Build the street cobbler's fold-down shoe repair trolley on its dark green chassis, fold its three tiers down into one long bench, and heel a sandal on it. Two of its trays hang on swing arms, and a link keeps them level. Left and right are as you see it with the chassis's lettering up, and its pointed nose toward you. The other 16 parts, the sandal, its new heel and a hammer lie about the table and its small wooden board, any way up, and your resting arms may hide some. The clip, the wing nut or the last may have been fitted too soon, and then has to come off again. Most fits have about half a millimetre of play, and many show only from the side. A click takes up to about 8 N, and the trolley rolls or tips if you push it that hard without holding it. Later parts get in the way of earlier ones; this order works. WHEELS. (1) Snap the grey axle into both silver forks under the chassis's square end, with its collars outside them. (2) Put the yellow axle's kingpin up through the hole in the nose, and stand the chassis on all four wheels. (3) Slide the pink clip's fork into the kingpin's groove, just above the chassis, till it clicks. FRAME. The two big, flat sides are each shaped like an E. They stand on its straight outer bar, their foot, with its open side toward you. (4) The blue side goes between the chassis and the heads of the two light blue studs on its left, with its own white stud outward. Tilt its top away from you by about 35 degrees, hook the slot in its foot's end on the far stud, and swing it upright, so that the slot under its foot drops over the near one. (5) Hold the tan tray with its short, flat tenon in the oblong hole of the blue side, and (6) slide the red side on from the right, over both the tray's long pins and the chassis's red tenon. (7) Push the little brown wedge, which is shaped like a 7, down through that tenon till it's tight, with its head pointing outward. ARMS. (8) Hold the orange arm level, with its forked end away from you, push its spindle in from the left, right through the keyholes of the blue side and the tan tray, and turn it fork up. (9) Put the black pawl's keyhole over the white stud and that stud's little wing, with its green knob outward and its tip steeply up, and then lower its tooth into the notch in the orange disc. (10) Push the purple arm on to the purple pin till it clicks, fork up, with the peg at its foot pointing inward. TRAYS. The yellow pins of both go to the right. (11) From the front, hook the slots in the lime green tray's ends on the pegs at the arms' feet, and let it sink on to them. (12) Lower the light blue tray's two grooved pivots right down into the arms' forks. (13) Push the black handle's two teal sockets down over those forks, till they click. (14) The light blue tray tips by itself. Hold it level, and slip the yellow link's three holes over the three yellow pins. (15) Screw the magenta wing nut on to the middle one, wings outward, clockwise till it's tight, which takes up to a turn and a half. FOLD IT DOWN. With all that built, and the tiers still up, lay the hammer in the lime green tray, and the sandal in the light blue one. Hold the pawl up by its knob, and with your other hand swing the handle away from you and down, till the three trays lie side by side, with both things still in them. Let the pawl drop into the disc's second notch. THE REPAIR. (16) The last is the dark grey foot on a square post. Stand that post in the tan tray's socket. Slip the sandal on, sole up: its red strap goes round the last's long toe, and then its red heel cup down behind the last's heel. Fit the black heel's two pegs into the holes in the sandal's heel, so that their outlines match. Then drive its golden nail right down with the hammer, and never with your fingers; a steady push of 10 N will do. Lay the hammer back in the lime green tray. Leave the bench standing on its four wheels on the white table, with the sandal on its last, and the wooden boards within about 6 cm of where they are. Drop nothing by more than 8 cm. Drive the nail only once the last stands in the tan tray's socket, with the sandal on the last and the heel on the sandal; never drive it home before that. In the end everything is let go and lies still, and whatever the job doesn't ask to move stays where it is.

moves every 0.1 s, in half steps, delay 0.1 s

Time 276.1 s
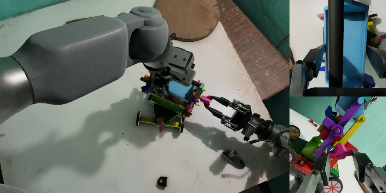C571 R547700313412496547537432563037e659642228 L520684321531595504455519412065e437569265

R500498500467498516490
R500500500467498516490e503504490
R500500500467500516490
R500498500467502516490
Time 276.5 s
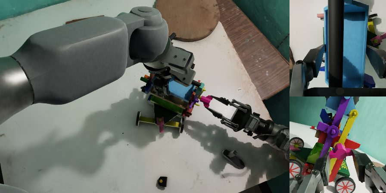C571 R547700313412497547543452577037e660642228 L520684321531595504455519412065e437569265

R500500500467500516490
R500500500467500516490
R500500500467500516490e503510482
R500500500465500516490e504516474
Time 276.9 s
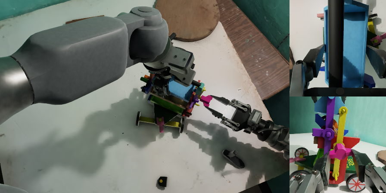C571 R547700313413499549548482586037e660641227 L520684321531595504455519412065e437569265

R500500500465500518490
R500500500481500509490
hold
hold
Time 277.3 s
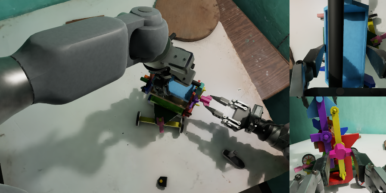C571 R547700313413500549549502587037e661643225 L520684321531595504455519412065e437569265

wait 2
R502500500484500505490
R502500500469500512490
R500500500467498514490
R500500500467500516490e501510486
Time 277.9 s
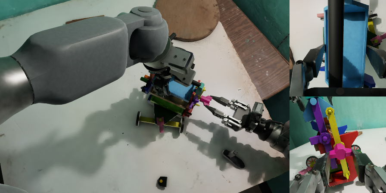C571 R547700314412502548548517586037e661642224 L520684321531595504455519412065e437569265

R500500500467500516490e501514484
R502500500465500518490
R502500500465500516490
R500502500467500516490
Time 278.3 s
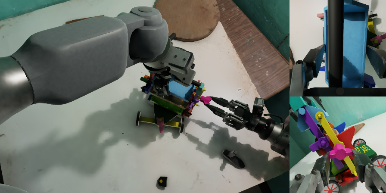C571 R547700314412504547544544578037e661644222 L520684321531595504455519412065e437569265

R500500500467500516490
R500502500467500516490
R500502500467500516490
R500502500467500518490
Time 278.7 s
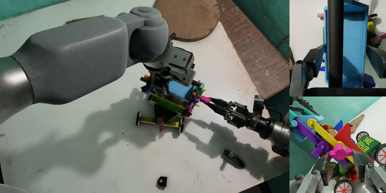C571 R547700314411505546537567564037e661644222 L520684321531595504455519412065e437569265

R500502500465500518490
R500502500465500516490e499510490
R500500500467500516490e499512490
R500500502467500516490
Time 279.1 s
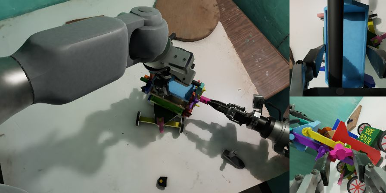C571 R547700314411506545529583547037e661644222 L520684321531595504455519412065e437569265

R500502502465500516490
R500502502465500516490
R500502500467500516490
R500502500467500516490
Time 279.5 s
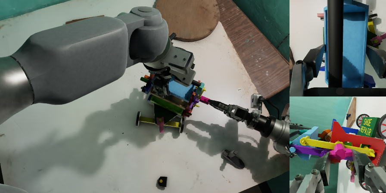C571 R547700314410506543518596523037e661645221 L520684321531595504455519412065e437569265

R500502500467500516490
R498502502467500516490
R498502502465500518490e496510498
R500502502465500516490e496508498
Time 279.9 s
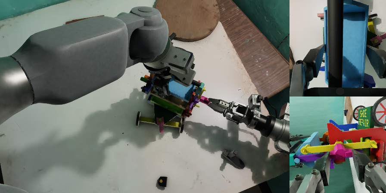C571 R546700314409506542504600495037e661646222 L520684321531595504455519412065e437569265

R500502502467500516490
R500502500467500516490
R500502500465500516490
R500502500465500516490
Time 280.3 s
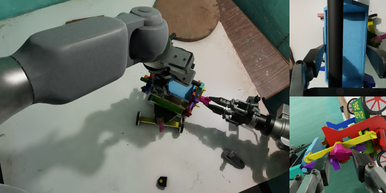C571 R546700314409505540494596473037e660647222 L520684321531595504455519412065e437569265

R500502502481500509490
hold
hold
hold
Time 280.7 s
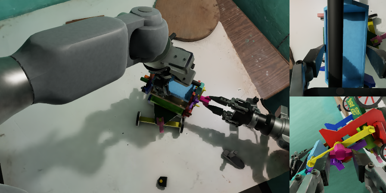C571 R546700314408505539487590459037e660646223 L520684321531595504455519412065e437569265

hold
R500500500500500500514
R500500500500500500513
R500500500500500500511
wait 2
